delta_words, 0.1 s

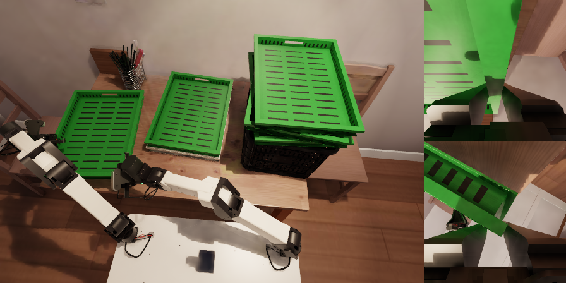R -371 879 408, -83 50 26, 1 48 -88, 20. L -666 890 573, 0 79 61, -100 1 -1, 16. Camera 1004, 1 84 54, 100 -2 0

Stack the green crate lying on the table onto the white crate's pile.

R right 24 up 30 near 1 tipaway 1 cw 1 tipleft 1 close 20 L right 29 up 34 away 6 tipaway 2 cw 1 close 16
